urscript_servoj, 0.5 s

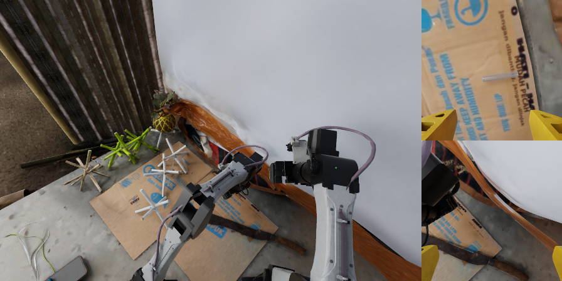R joints -13 77 99 -83 -5 -10, 278 -260 318, 49 -3 -87, -2 -100 2, 94. L joints -46 135 121 -74 -11 -75, 347 -100 67, 15 12 -98, 50 -87 -3, 59. Camera -57 23 887, 64 -4 -77, -3 -100 3
servoj([-0.2219, 1.3396, 1.7203, -1.4435, -0.0795, -0.1819]) # right
rq_move(0) # right
servoj([-0.7978, 2.3612, 2.1039, -1.2950, -0.1849, -1.3116]) # left
rq_move(95) # left

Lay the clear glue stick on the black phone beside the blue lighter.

servoj([-0.7755, 2.4376, 2.1595, -1.2998, -0.1567, -1.4470]) # left
rq_move(93) # left
